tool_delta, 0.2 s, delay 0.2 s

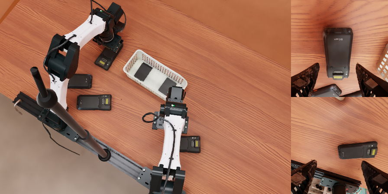R 97 1258 252, 0 100 0, 99 0 -14, 81. L -158 1328 629, 1 100 1, 86 0 -51, 72. Camera 1394, 0 96 28, 100 0 0

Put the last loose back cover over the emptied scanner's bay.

done
